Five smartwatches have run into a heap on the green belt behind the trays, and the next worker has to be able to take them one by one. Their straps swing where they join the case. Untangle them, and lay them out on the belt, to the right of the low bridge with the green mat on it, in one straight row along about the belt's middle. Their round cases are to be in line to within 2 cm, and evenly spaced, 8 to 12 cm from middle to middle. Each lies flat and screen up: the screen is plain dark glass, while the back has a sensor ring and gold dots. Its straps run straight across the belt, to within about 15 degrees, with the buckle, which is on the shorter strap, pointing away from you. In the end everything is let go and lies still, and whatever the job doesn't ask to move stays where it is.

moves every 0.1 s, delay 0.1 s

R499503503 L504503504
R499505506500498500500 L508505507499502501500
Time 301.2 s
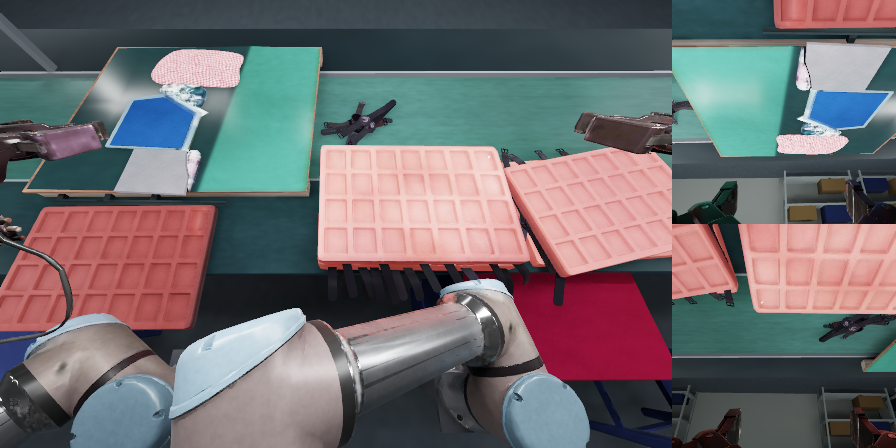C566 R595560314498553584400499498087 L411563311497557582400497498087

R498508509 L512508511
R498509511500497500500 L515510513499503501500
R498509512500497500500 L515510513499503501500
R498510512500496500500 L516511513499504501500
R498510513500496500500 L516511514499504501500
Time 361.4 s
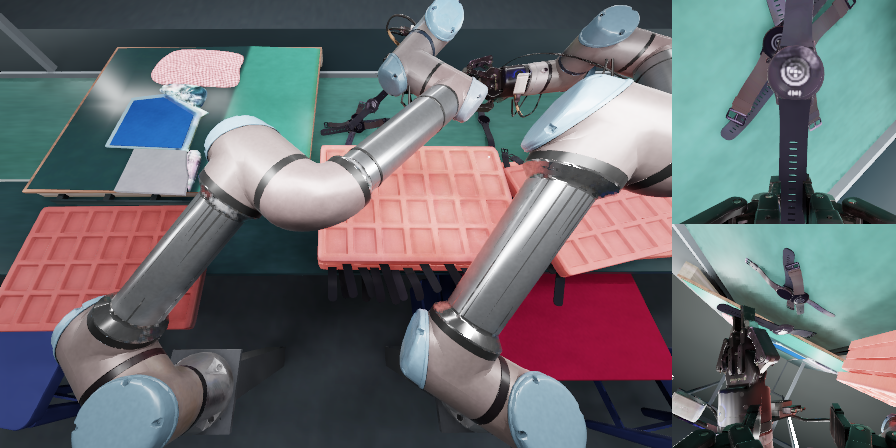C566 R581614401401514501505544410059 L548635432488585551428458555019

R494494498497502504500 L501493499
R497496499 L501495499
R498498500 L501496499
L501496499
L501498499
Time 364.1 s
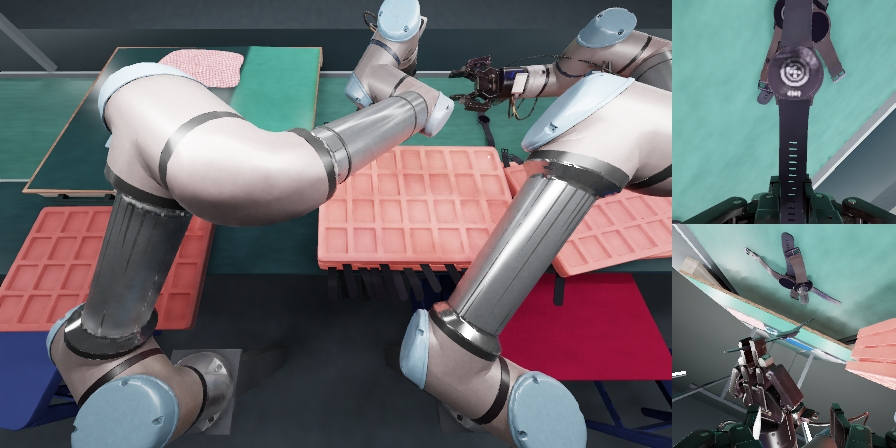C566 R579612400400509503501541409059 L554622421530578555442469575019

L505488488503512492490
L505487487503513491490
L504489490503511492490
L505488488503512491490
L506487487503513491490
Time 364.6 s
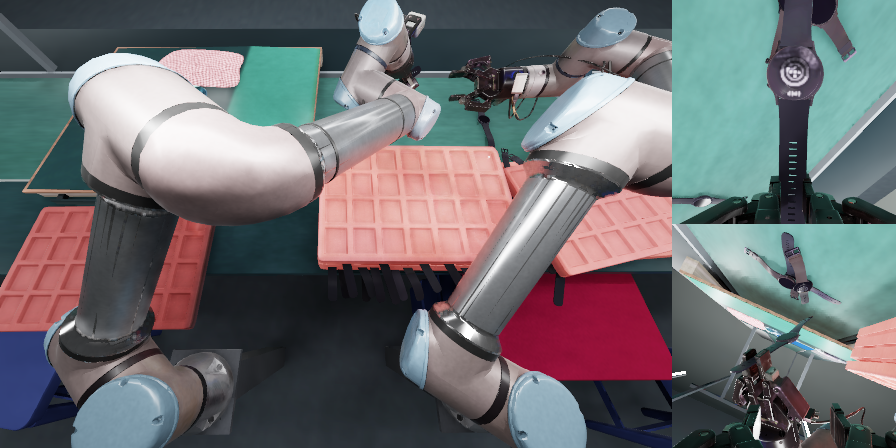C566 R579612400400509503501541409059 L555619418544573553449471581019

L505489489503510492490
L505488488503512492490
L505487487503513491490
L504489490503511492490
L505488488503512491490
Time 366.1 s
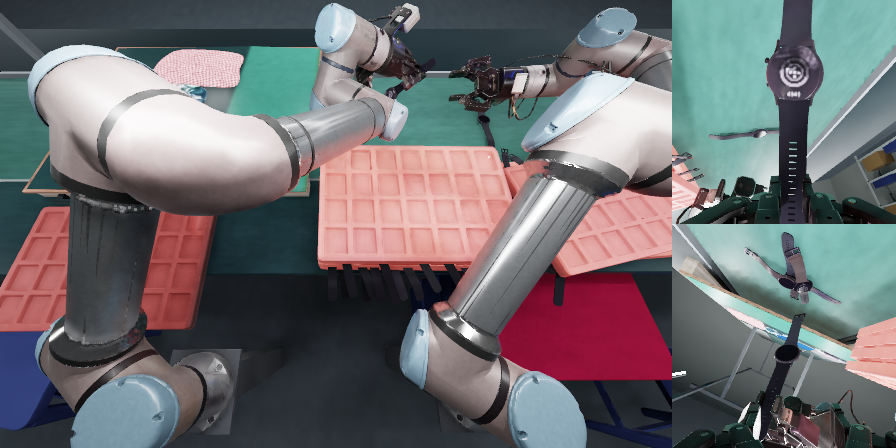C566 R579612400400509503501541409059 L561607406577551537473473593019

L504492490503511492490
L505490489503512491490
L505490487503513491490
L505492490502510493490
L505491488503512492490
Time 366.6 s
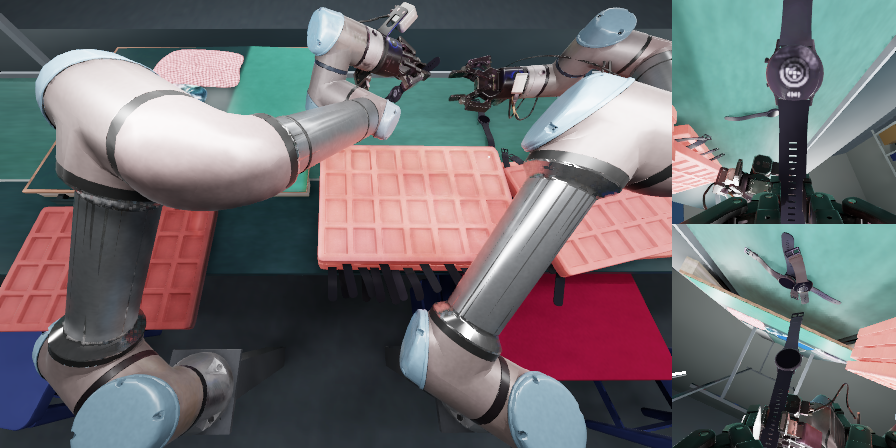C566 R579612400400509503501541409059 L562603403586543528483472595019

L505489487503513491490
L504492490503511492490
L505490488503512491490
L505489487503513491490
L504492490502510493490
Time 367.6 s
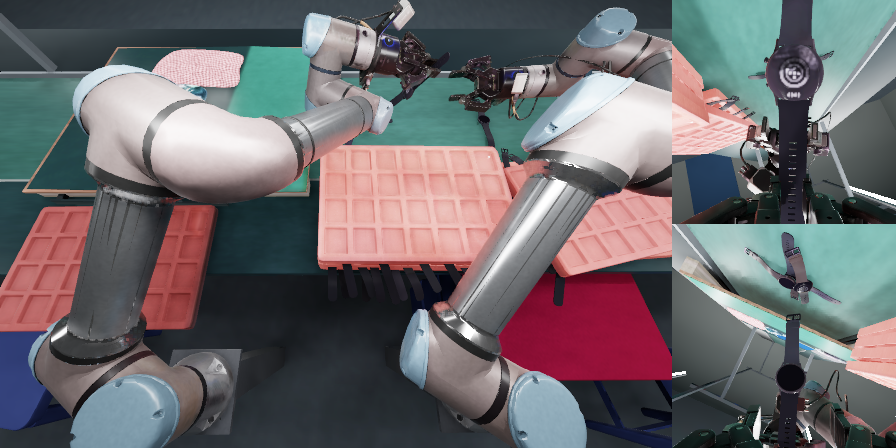C566 R579612400400509503501541409059 L566596395596526508501468595019

L504492490502510492490
L503495493502508495490
L501498496501504497490
hold
hold
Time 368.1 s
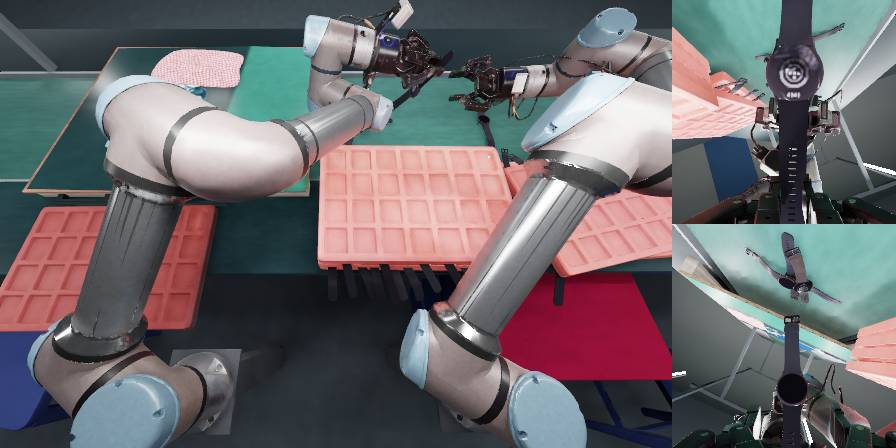C566 R579612400400509503501541409059 L567593392598519499507465593019

L499502501
L499503501
L500502501
hold
hold
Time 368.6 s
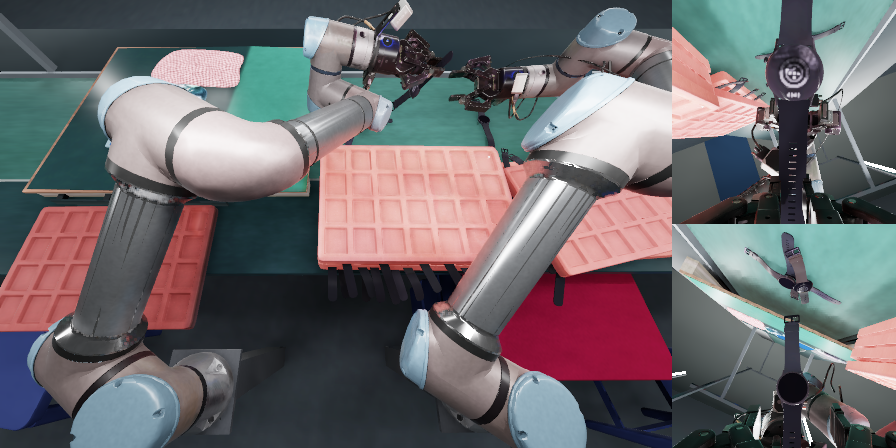C566 R579612400400509503501541409059 L567593392598519499508465593019

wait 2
R494500500
R488501500499501501500
R488501500
R484500499
R482500499
R485500499
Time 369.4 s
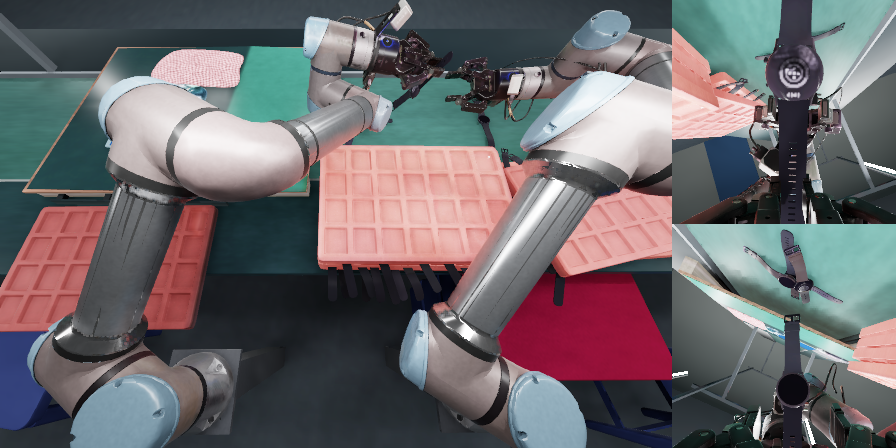C566 R577612400400508503500540408059 L567593392598519499507465593019

R482500499
R481500500499501501500
R484499500
R482500500
R481500499
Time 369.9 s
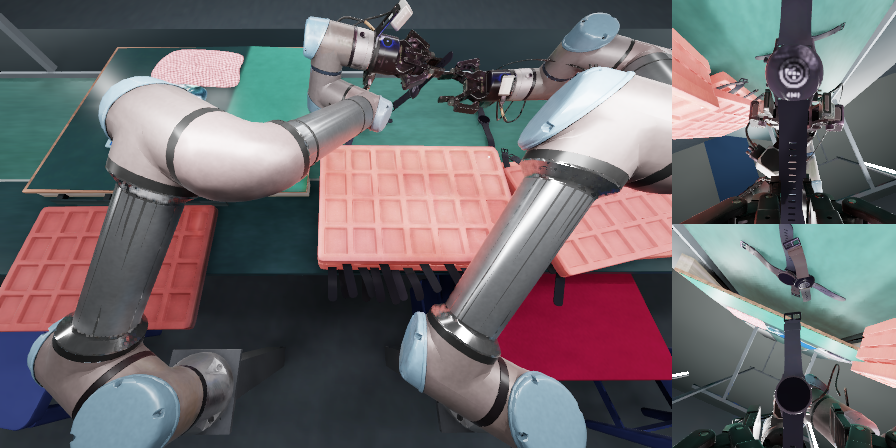C566 R572613400400508504500540408059 L567593392598519499508465593019

R484500499
R484500499499501500500
R484500500
R484499500
R484499500
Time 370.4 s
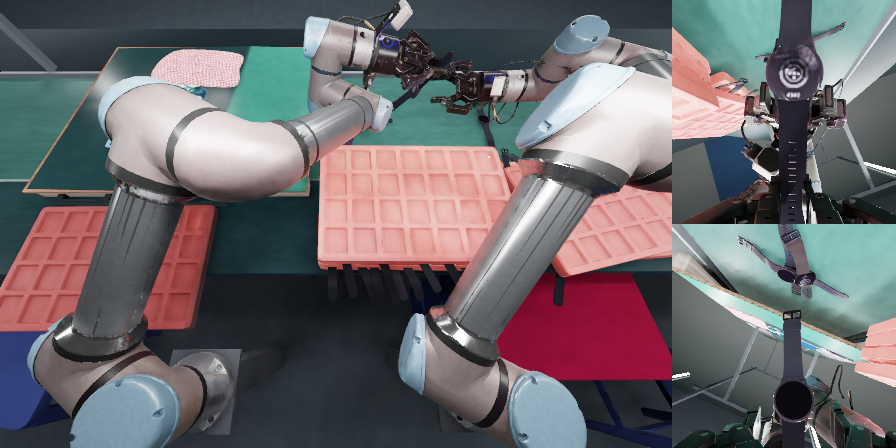C566 R566613400400507505499539408059 L567593392598519499508465593019

R484499500
R485499500
R487499500
R488499500
R489499500
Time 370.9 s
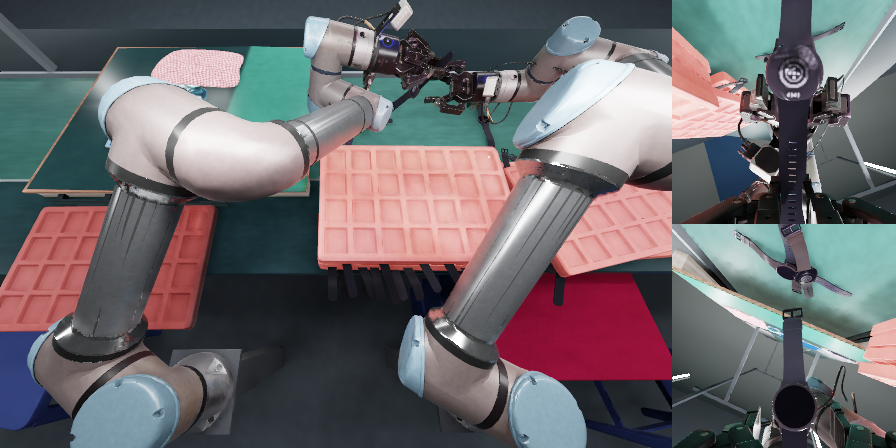C566 R562614400400507505498538408059 L567593392598519499508465593019

R489499500
R490499500
R491499500
R492499499
R493499499
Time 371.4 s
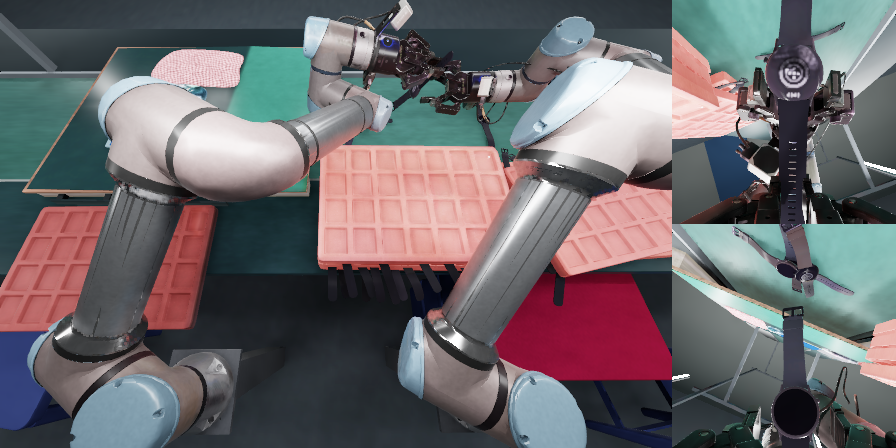C566 R559614401400507505498538408059 L567593392598519499508465593019

R494499499
R494499500
R495499500
R495499500
R495499500
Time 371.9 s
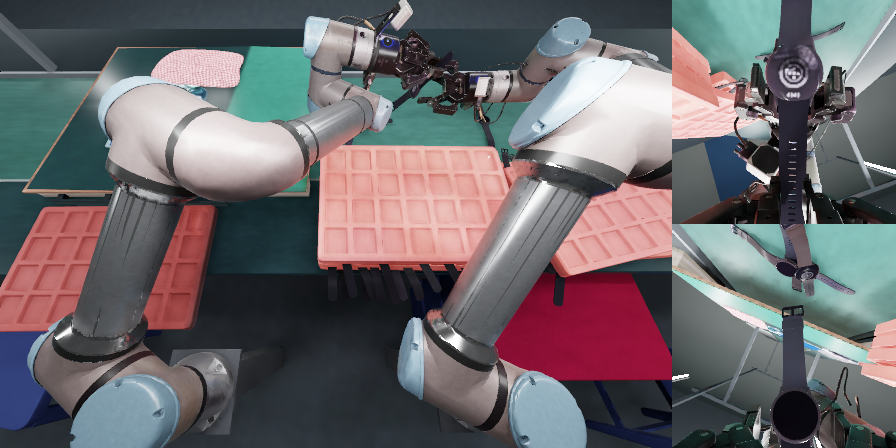C566 R558614401400507505498538408059 L567593392598519499508465593019

R495498500
R495498500
R495498500
R495499499
R495499499
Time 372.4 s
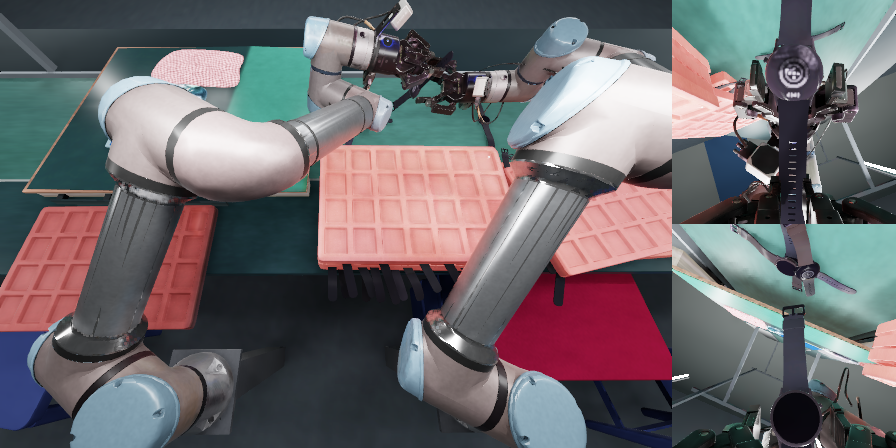C566 R556614401400507505498538408059 L567593392598519499508465593019

R495499499
R495499500
R496498500
R497498500
R498498500
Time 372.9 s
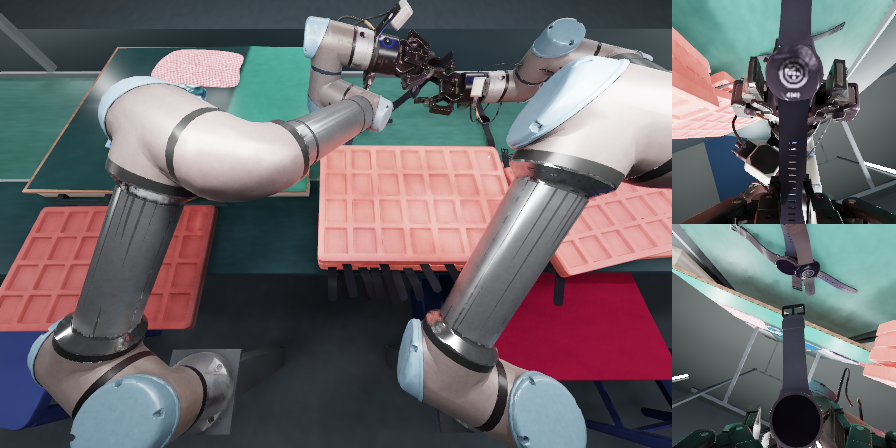C566 R555614401400507505498538408059 L567593392598519499508465593019

R498498499
hold
hold
hold
hold
hold
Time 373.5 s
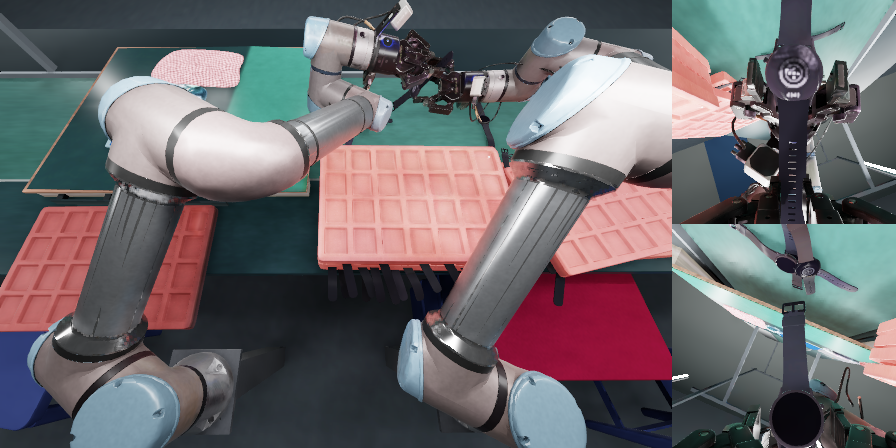C566 R555614401400507505498538408059 L567593392598519499508465593019

R501501500500501501460
R501501501500501501460
R501501501500501501460
R502501500
R502501500500500500460
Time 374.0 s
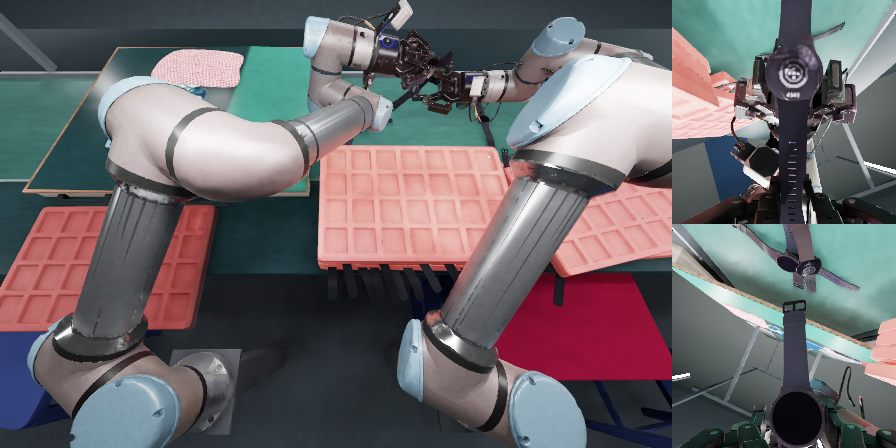C566 R554613401400507505498539408046 L567593392598519499508465593019

R502501500500500500460
R501501500500500500460
R500501500500500500460
hold
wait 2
L499500500500500500518
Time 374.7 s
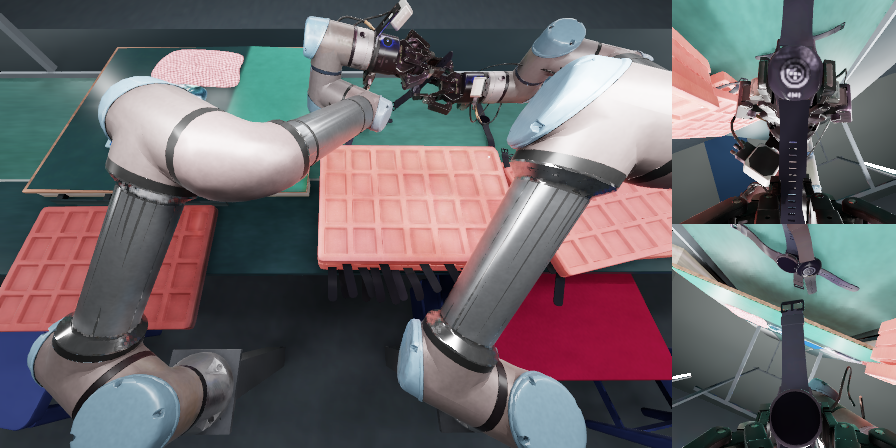C566 R555614401400507506497538408042 L567593392598519499508465593019

R500500500 L498500500500500500518
R502501500 L492499500500500500518
R504501501 L486499500500500500518
R505501501 L481498501501500500515
R506501501 L478497501
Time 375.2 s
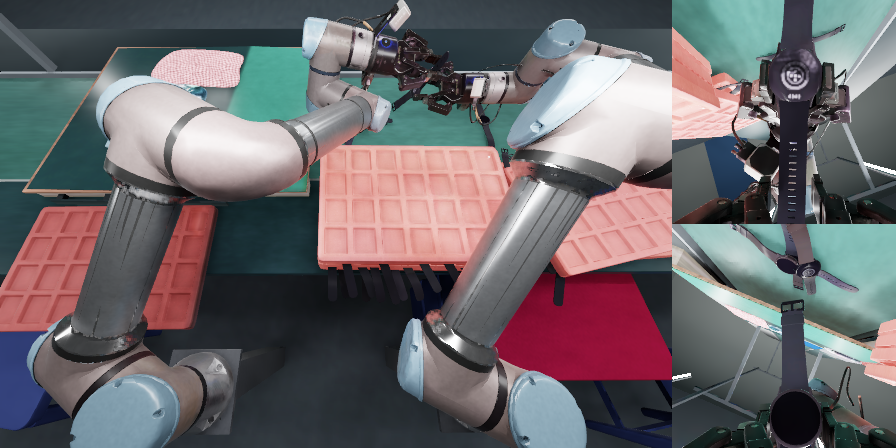C566 R555614401400507506497538408042 L566594392598519499508465594036

R507501501 L476497501
R507501500 L475497501
R507501500 L475496501
R505500500 L480497501
R509502501 L482500501507501503500
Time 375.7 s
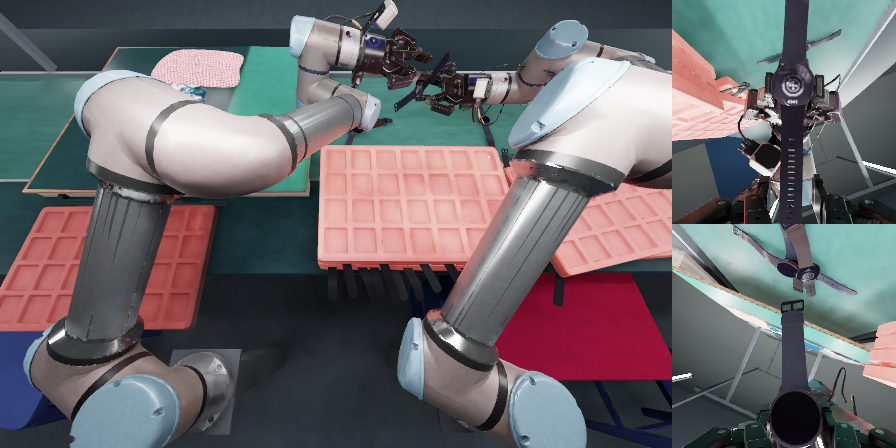C566 R557615401400507506497538408042 L559593393598519499508465593037

R513503502 L483504502513501506500
R513503502 L485506502514501507500
R516505503502498496490 L485510503518500509500
R517507504505496493490 L485513504520500510500
R515507504506496491490 L487512504519500509500
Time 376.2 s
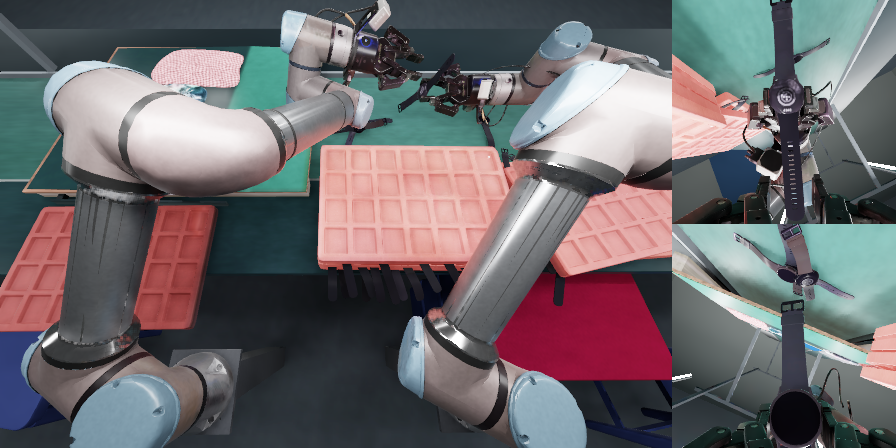C566 R561616401400507505498539408042 L554594393597524501510455589037

R516508506508494489490 L486514504520500510500
R516509507509494487490 L486515505521500511500
R515508506509494487490 L487514504519500510500
R516509507510494486490 L486515504521500510500
R516509507510493485490 L486516504522501511500
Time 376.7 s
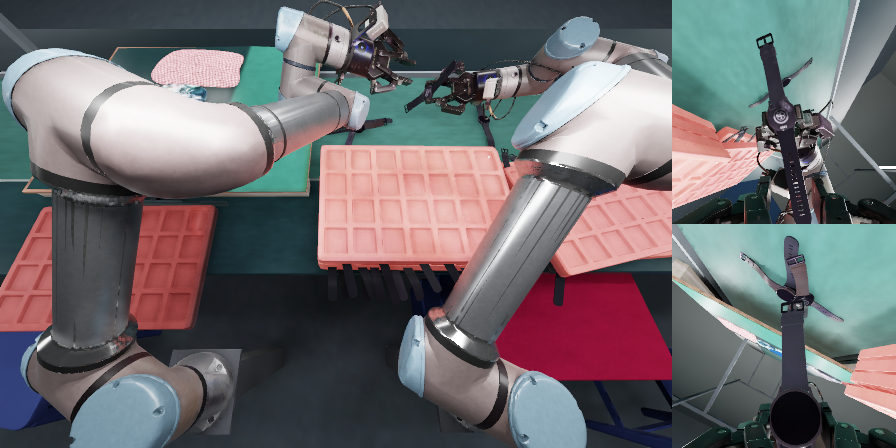C566 R566619403401517501507545411042 L550598394594533506515440579037

R515506507510494487490 L487515504519501510500
R515507507510493486490 L487515504520501510500
R516508508511493486490 L486516504521501511500
R514507507509494487490 L488514504519501510500
R515508508510493486490 L487515504519503512500
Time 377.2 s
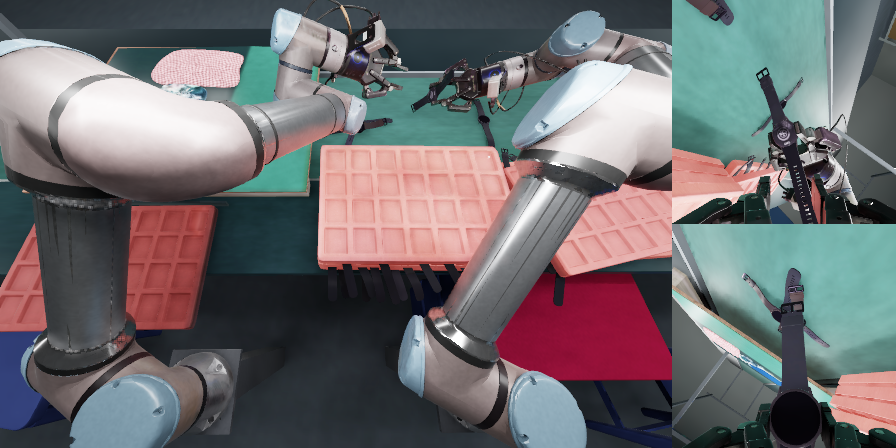C566 R571622405405532497521553417042 L546604396590541514524426563037

R516509508510493485490 L487515504519505513500
R514507507509494487490 L489513503516506512500
R514508507510493486490 L488514503516507514500
R514507508510493486490 L488514503516508514500
R513506507510494487490 L489513502515507514500
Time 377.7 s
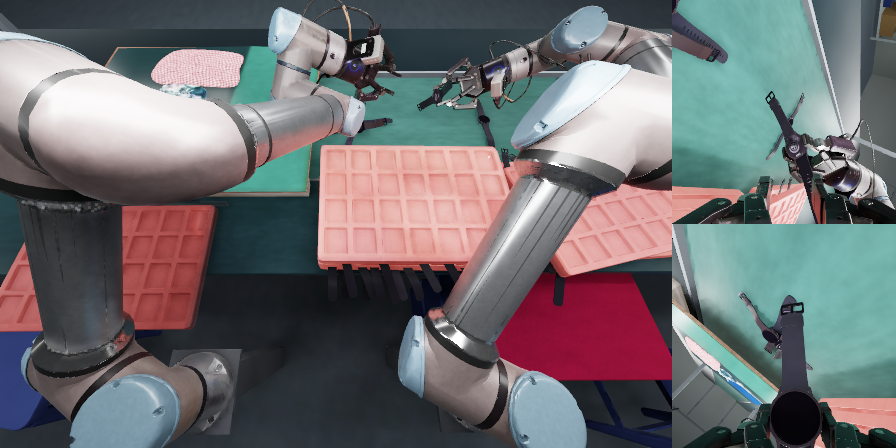C566 R576626407411545494534556425042 L542608397585549518536419547037

R513505507510494487490 L489513502515507513500
R513505507509494488490 L490512502514507513500
R512505506508495489490 L490512502513507512500
R511505506508495490490 L491510502512506511500
R510504506507495490490 L492510502511506510500
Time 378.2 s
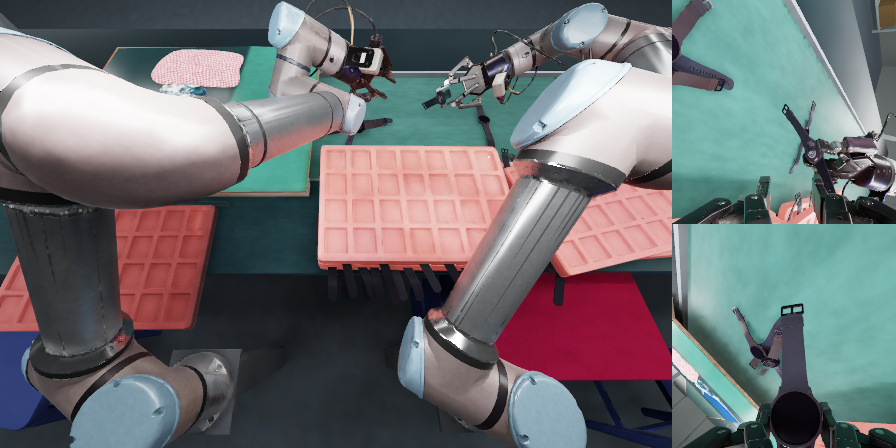C566 R580629409417556493544558432042 L539612398580557520549419533037

R509503505507496491490 L493509502510505509500
R508502505506496492490 L493508502509505508500
R507501505506496492490 L494507501509504508500
R506502504505497493490 L494506501508504507500
R505501503505497494490 L495505501507503506500
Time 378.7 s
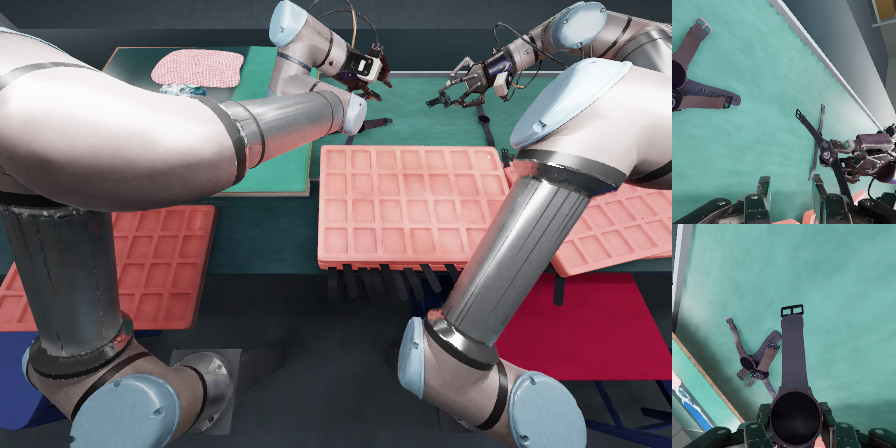C566 R583631410423564494553558438042 L537615398575562523559422520037

R504501502504498495490 L496504501506503505500
R503500502504498495490 L496504501505502505500
R503500502503498496490 L496504500505502504500
R502500502503498496490 L497504500504502504500
R502500502503498496490 L497503500504502504500
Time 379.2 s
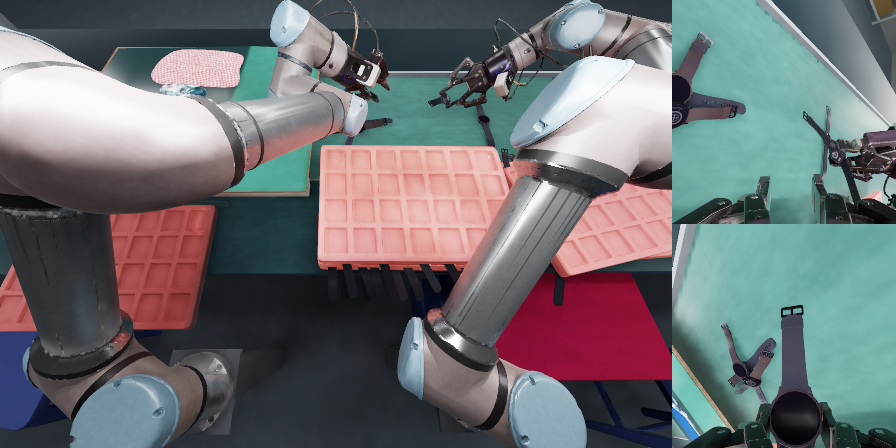C566 R585632411427568495558557442042 L536616399572565525564424514037

R502499502503498497490 L497503500504502504500
R502499502503498497490 L497503500504502504500
R502499502502498497490 L497502500504502503500
R502499501502498497490 L497502500503502503500
R501499501502498497490 L498502500503502503500
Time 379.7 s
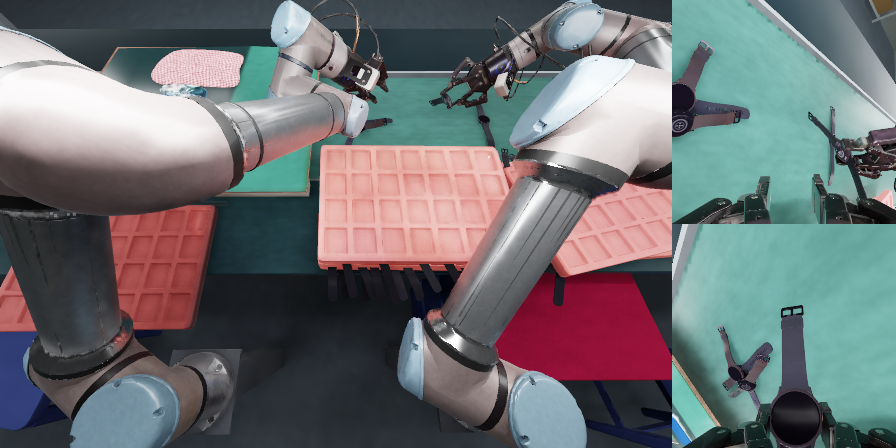C566 R586633412429571495561557445042 L535618399570567526567426509037

R502499502503498497490 L498502500503502503500
R502499502503499497490 L498503500503502503500
R502499502503499497490 L497503500503502503500
R501499502502499497490 L497503501504502503500
R501499502502499497490 L498502500503501503500
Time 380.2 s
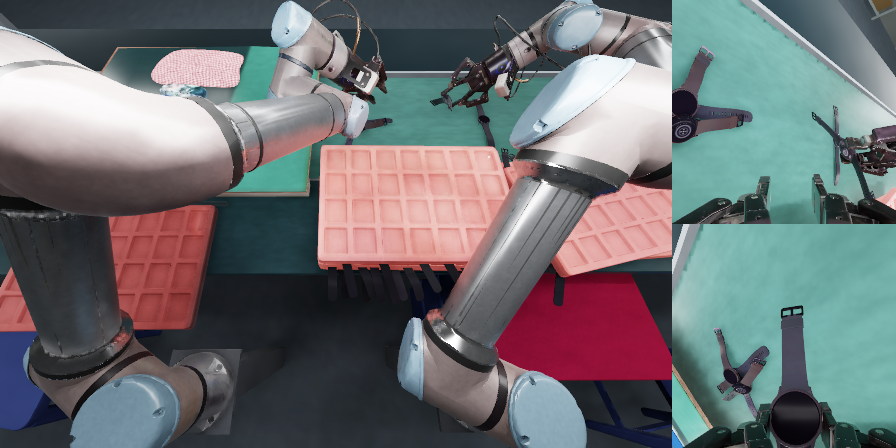C566 R587633412432573496563556447042 L534618399569568527569428506037

R500498501 L499501500502501502500
R499497501
R499497500
R498497500
R498497500
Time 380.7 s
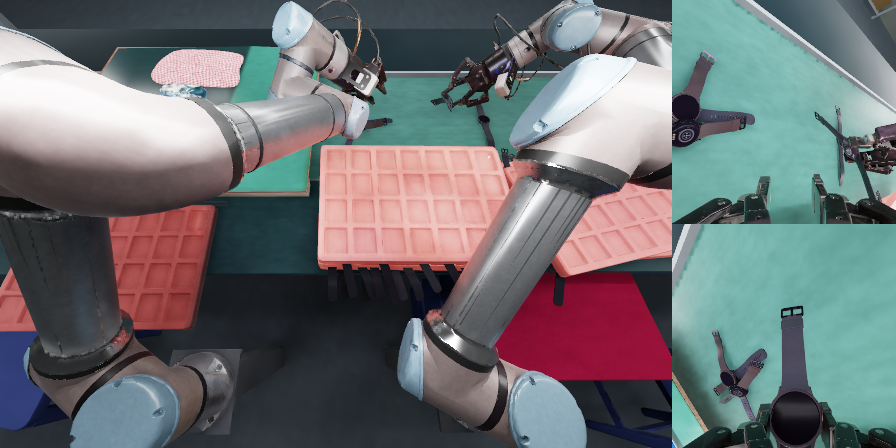C566 R588634412433574496565556448042 L534619399567569527570429504037

R499498500
hold
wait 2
R505503502503498496490 L496505501504503505500
R510507504506496492490 L493509502508507509500
R511508505507495491490 L492510503509508511500
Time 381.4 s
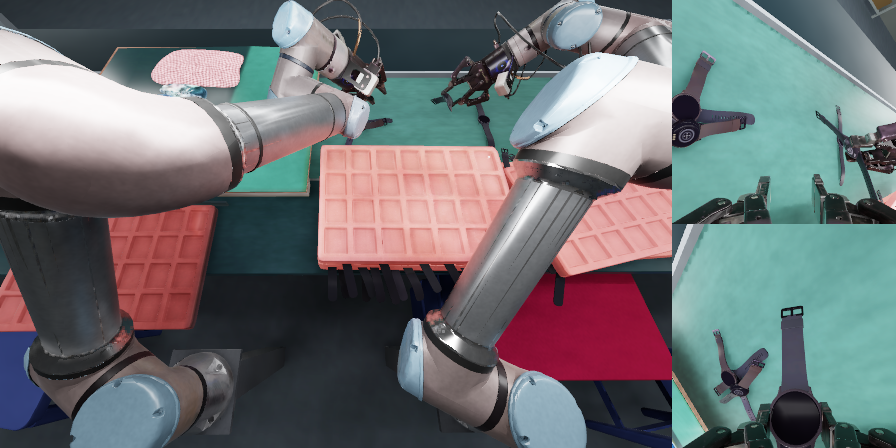C566 R588633413434575497566555449042 L533619399567569527571430502037

R515510507509494488490 L490512503510511513500
R517511508510493486490 L488513503510513515500
R515510507509494488490 L490511503509512514500
R516510508509493486490 L489511504510513515500
R517511508510493486490 L489512504510514516500
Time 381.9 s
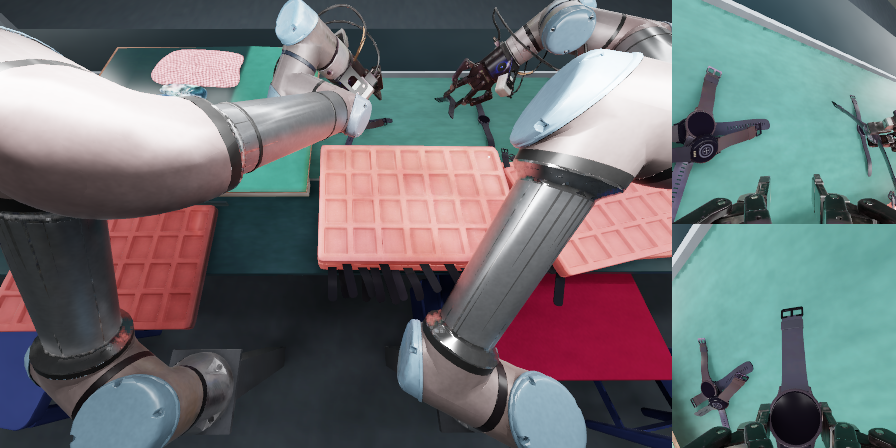C566 R591635414443582500574552457042 L531623400561575527579440489037

R516509507509494487490 L490511504509513514500
R517510508510493486490 L489512504510514515500
R518511508510493486490 L489512504510514516500
R516510507509494487490 L490511504509513515500
R517510508510493487490 L489512504510514516500
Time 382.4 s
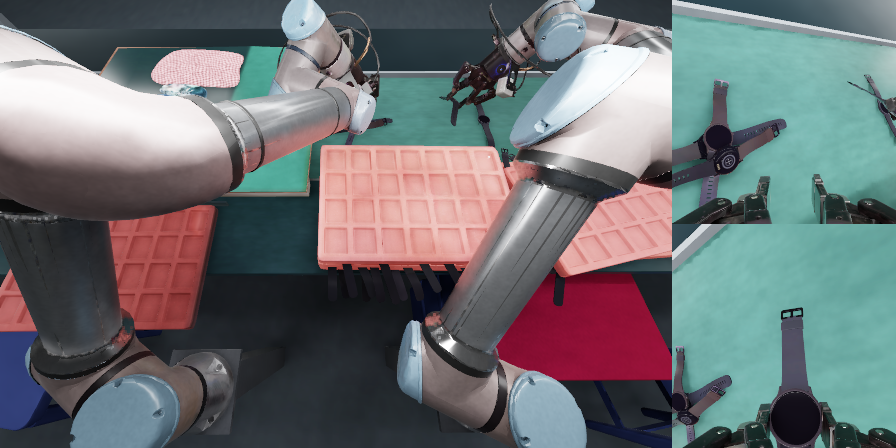C566 R597639417456589505584544468042 L527627401551581527585456471037

R517511508510493486490 L489512505510514516500
R515509507509494487490 L490511504509513514500
R516510508510493486490 L489511504510514515500
R518510508510493486490 L489513505510514516500
R516509507509494487490 L490511504509513515500
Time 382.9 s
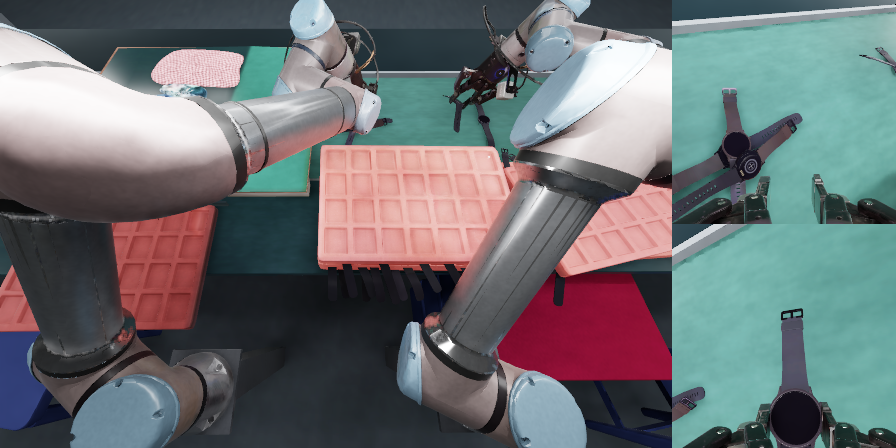C566 R601642419468594512591534478042 L524631402542586529585474455037

R517510508510493486490 L489512504509514516500
R518511508510493486490 L489513504508515516500
R515510507509494487490 L490512504506514514500
R516510508510493486490 L490513504505516515500
R517511508511493485490 L489515504504517516500
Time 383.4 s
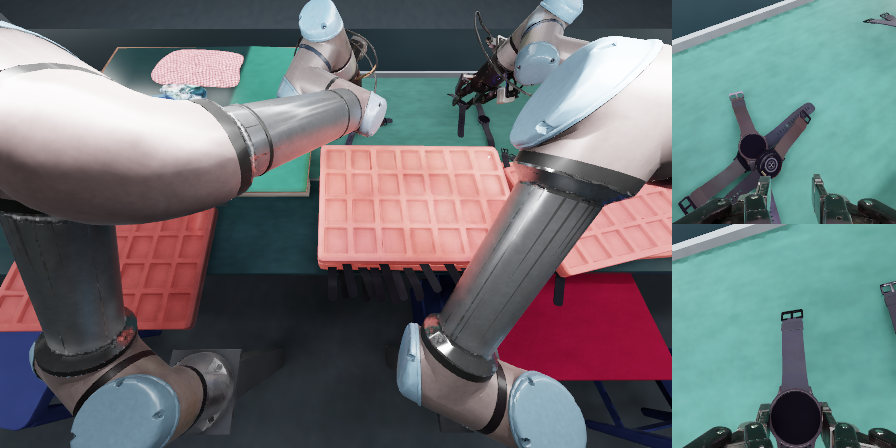C566 R606645421480596520597523488042 L520634403532589531581492441037

R515510507509494487490 L491514503503515514500
R515512507511493485490 L490514503503517516500
R515513507511492484490 L490515504503518516500
R513512506510493486490 L491513503502516515500
R512514506508494489490 L490514504502516515500
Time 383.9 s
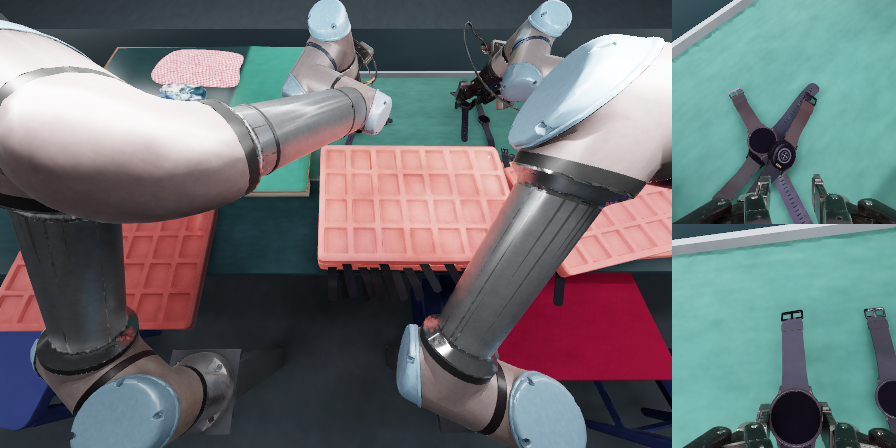C566 R611648424493595530600509496042 L517637404523593530570506428037

R511515505506496492490 L490514503502516515500
R509516504504497495490 L491513503502515514500
R507519503502498497490 L491513503502515514500
R505519502 L491512503502515514500
R504519501 L492512503502514513500
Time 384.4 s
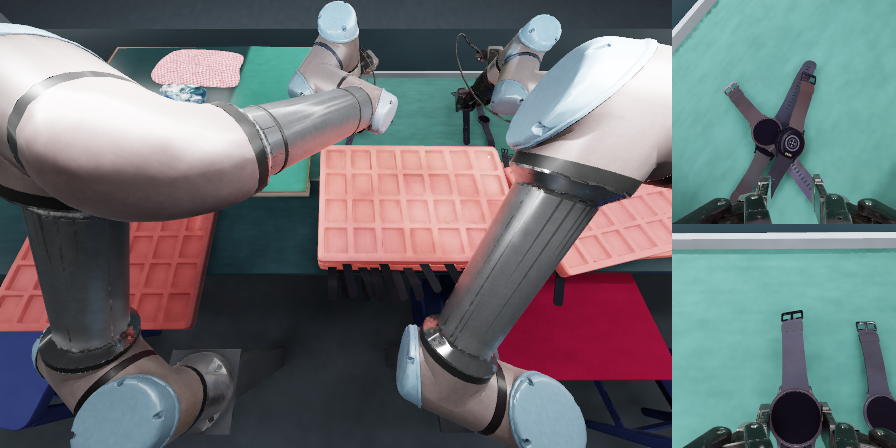C566 R614652425499593536600501501042 L514641404513595529555517418037

R504518500 L493511503502513512500
R503517500 L493510503501512511500
R503516500 L494509503501511510500
R502514500 L494509503501510509500
R502513500 L495508503501509508500
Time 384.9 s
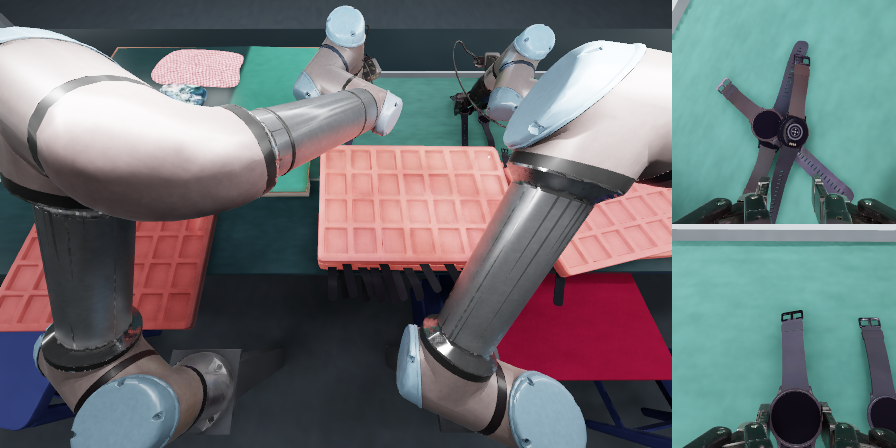C566 R614656426499593536600500502042 L512643405506595529542524413037

R501513499 L495508502501508507500
R501512499 L496507502501507506500
R501511499 L497507502501506505500
R501510499 L497506501501505505500
R501509499 L497506501501505505500
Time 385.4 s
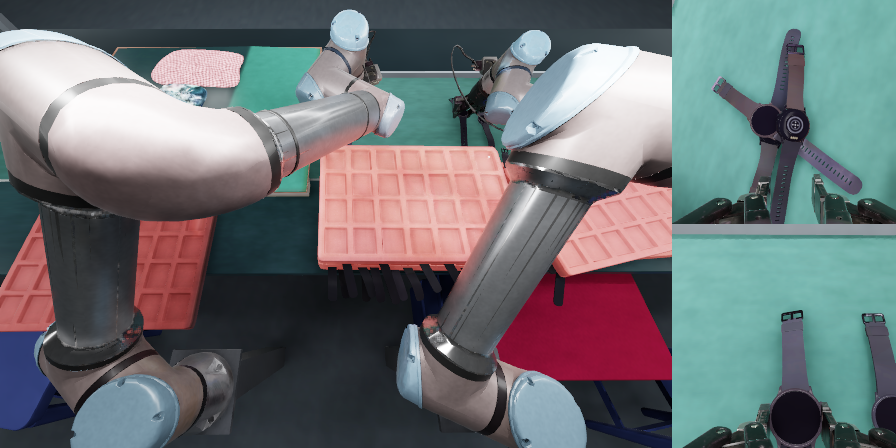C566 R614659426499593536600500502042 L510645406501595530532528410037

R501509499 L497506501500504505500
R501508499 L497507501500504504500
R501508499 L497507501500504504500
R501508500 L498505501500504504500
R501508500 L498505501500504504500
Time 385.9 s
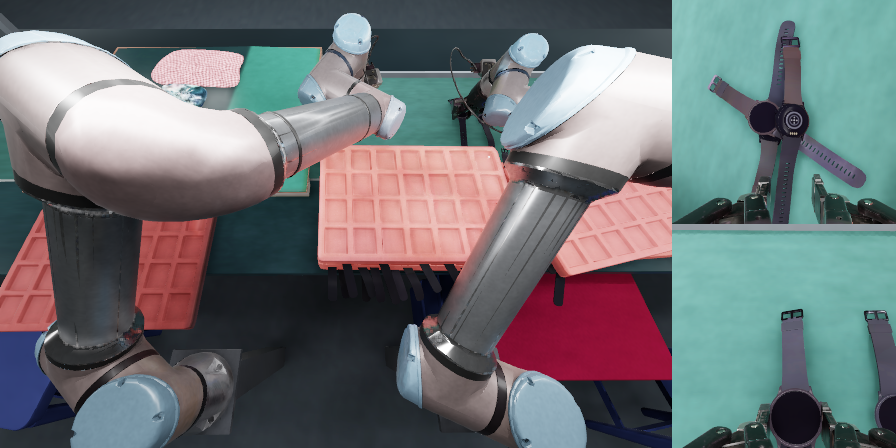C566 R614660426499593536600500502042 L509646406498595531527530408037

R501508500 L498505501500504503500
R501507500 L498505501501504503500
R501507500 L498505502501504503500
R501507500 L498505502501503503500
R501507499 L498506501500503504500
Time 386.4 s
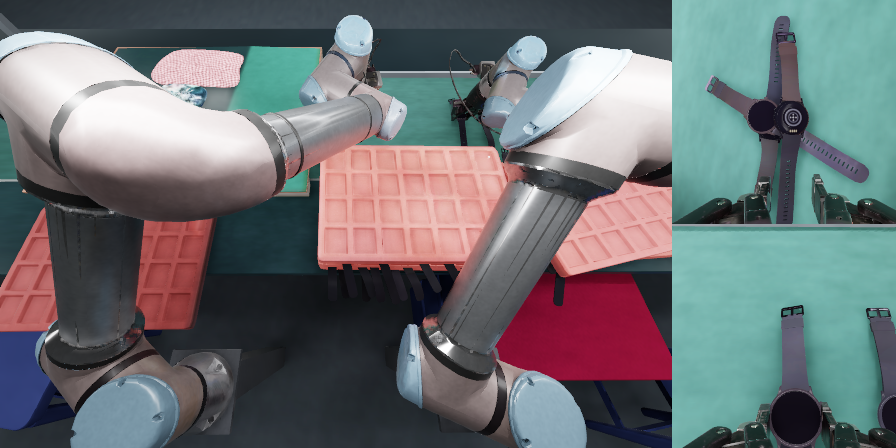C566 R614662426499593536600500502042 L509646406496595531522531408037

R501507499 L498506501500503504500
R501507499 L499505501500503503500
R501506499 L499504501
R501505499 L500503501
R501504499 L500503501
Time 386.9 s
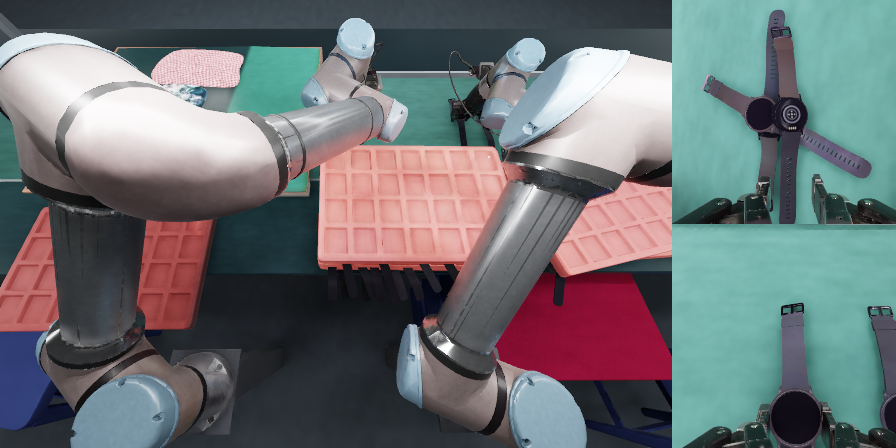C566 R614663426499593536600500502042 L508647406494595532518532407037

R501504499 L500503500
R501503500 L500502500
R501502500
hold
hold
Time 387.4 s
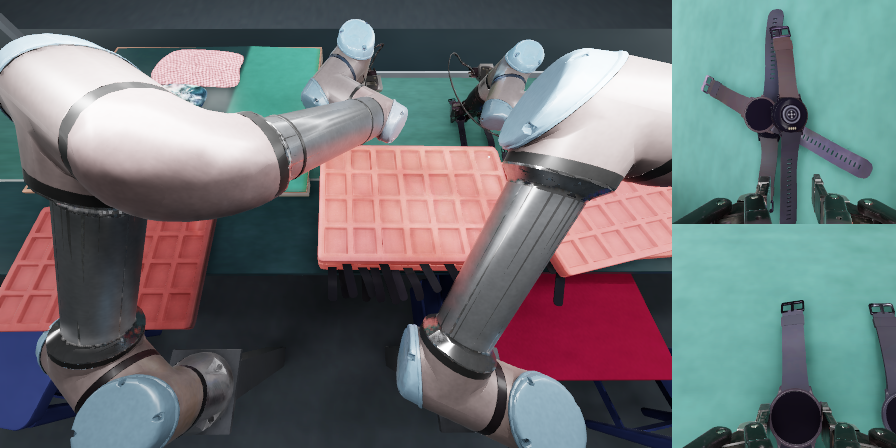C566 R614664425499593536600500502042 L508648406494595532517533407037

hold
hold
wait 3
R500500500500500500517 L501503502499500500493
R500499500500500500517 L502505504499501500493
R500494499500500500517 L502508505498502500493
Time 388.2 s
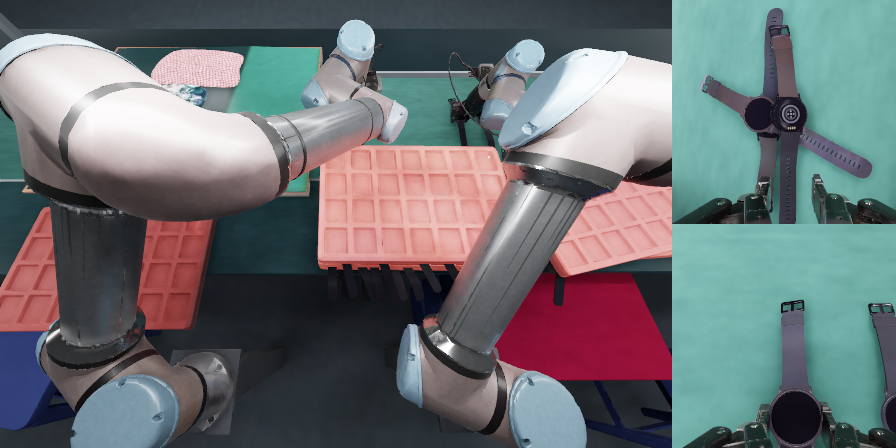C566 R615664425499593535600500502042 L508648406494595532517532407037

R500488498500500500517 L503510507498502499490
R500482497500500500517 L502511507498502499500
R500477496 L502512507498502499500
R500482496 L501509505
R499482495 L501509505
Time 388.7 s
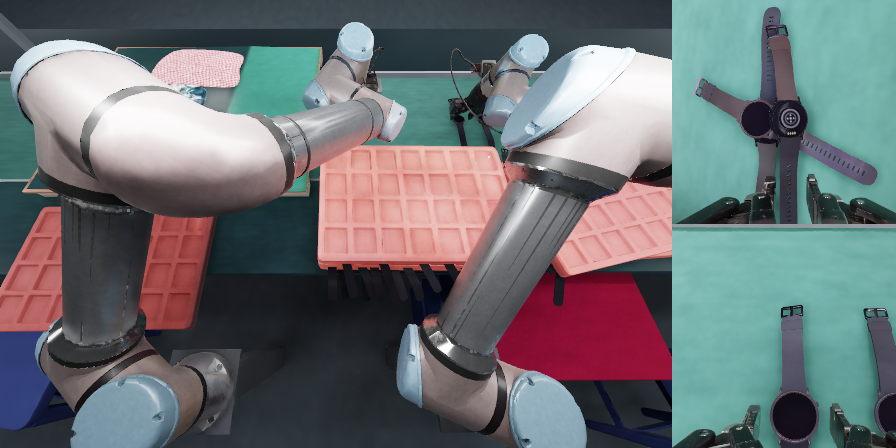C566 R615660425499593536600500501059 L509651408495595530516530406027

R499481495 L501509505499501500500
R499485495 L500507504
R497484494498502503500 L500508504
R495483493495503506500 L500509504
R495486494495504506500 L500508504
